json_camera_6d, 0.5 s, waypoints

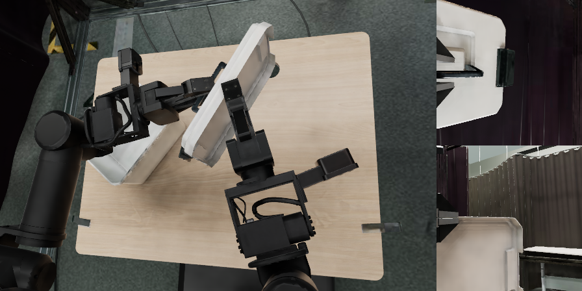R 21 -80 476, -26 -94 22, 19 17 97, 1. L -16 -101 576, 94 -25 -21, -27 -20 -94, 23. Camera 811, -26 -21 -94
{"right": {"position": [0.021, -0.080, 0.476], "rotation": [0.947, -0.294, -0.131, 0.187, 0.172, 0.967], "gripper": 0.001}, "left": {"position": [-0.016, -0.101, 0.576], "rotation": [-0.195, -0.946, 0.259, -0.266, -0.203, -0.942], "gripper": 0.023}}

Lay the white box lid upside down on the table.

{"right": {"position": [0.021, -0.080, 0.475], "rotation": [0.947, -0.293, -0.132, 0.188, 0.172, 0.967], "gripper": 0.000}, "left": {"position": [-0.030, -0.109, 0.595], "rotation": [-0.200, -0.952, 0.232, -0.232, -0.184, -0.955], "gripper": 0.024}}
